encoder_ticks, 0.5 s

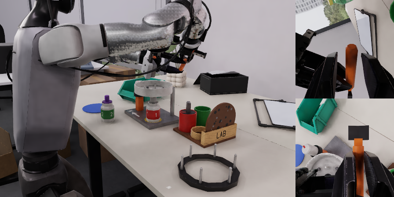R joints -101 -39 50 45 72 71 31, 403 -25 214, 36 64 -68, 67 -69 -29, 12. L joints -82 47 -77 -19 27 35 -19, 369 -45 198, 77 -59 -23, 1 38 -93, 28. Camera -116 -660 327, 49 82 -29, 86 -51 0
894,1606,2611,2557,2864,2857,2400,12,1115,2583,1173,1831,2350,2443,1831,28

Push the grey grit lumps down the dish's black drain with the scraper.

894,1605,2611,2557,2864,2858,2400,0,1113,2579,1172,1833,2346,2444,1828,0
